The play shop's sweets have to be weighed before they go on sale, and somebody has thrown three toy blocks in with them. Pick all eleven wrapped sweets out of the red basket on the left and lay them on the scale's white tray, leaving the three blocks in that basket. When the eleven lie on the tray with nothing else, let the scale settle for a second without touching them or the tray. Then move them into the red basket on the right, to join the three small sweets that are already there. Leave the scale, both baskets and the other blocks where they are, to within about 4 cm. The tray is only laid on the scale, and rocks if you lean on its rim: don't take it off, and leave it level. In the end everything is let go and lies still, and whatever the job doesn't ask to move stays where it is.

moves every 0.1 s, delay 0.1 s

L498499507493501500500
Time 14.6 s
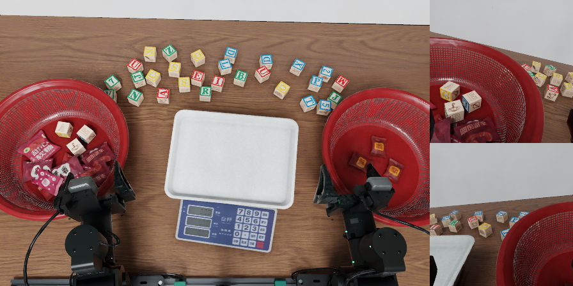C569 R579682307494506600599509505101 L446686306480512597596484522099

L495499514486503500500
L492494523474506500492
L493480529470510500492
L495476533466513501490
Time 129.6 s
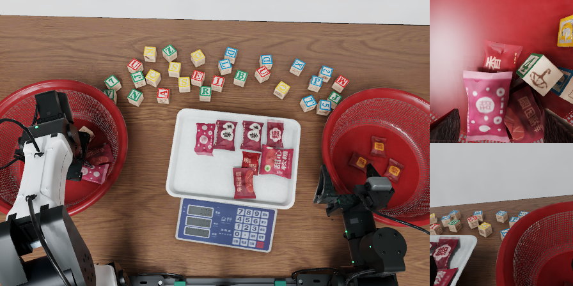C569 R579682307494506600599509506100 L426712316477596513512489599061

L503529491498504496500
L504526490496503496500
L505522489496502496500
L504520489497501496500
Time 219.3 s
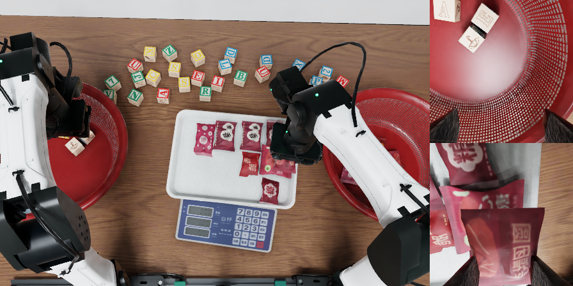C569 R554692314501600497598498481037 L433685323500600501600500501063

R584485505505491501500
R583486504504490501500
R581498503504490500500
R578508503504490500500
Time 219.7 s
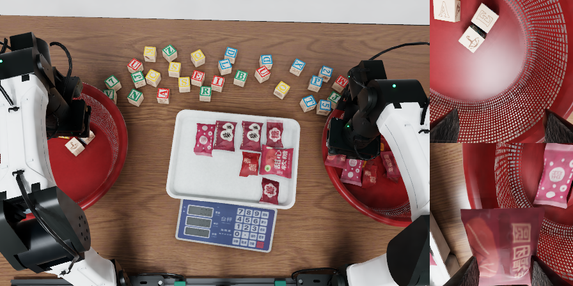C569 R582691316500600497598500480037 L433685323500600501600500501063

R556535502503490499500
R536558501501491499500
R515564495498492500500
R505557494499494501500
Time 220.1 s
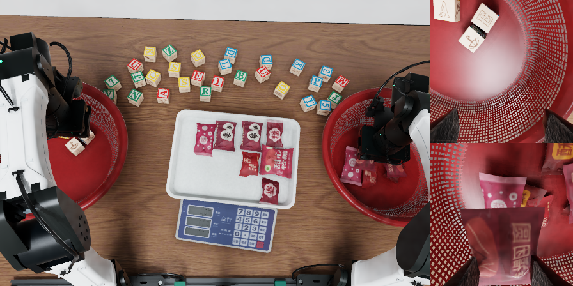C569 R600705318501600499599499484037 L433685323500600501600500501063

R504536496501497500500
R504522498
R504507500502499500514
R504500501502499500514
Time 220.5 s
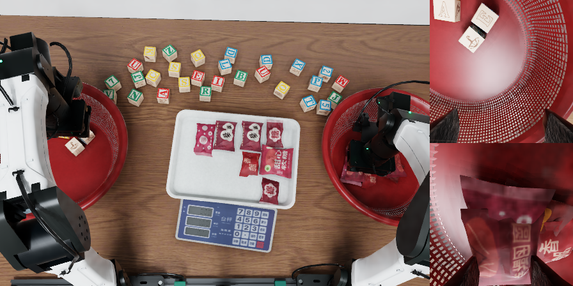C569 R600719316500600497599500487040 L433685323500600501600500501063

R505497502502499500509
R505497502
R505497502
R504496503
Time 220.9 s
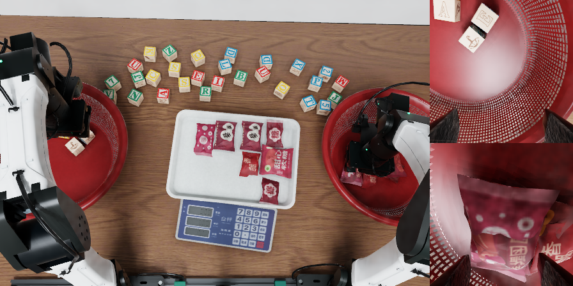C569 R600720316500600497599500488050 L433685323500600501600500501063

R503496503
R502496503
R501496503
R501496502
